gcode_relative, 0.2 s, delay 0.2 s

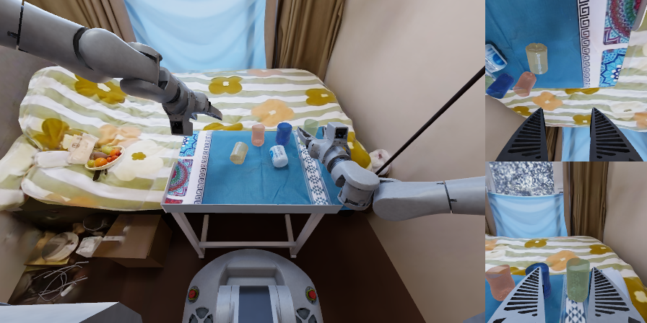R 622 -227 138, 96 5 -28, 4 -100 -2, 87. L 622 158 201, 62 -19 -76, 16 98 -11, 86. Base. Head 0 51. Camera 47 25 631, 65 1 -76, 1 -100 -1

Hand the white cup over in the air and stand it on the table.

T1 G91 G1 X-12.3 Y7.5 Z-7.5 A0.3 B3.2 C0.8 S88.2
T2 G91 G1 X0.0 Y0.0 Z0.0 A0.0 B0.0 C0.0 S87.6
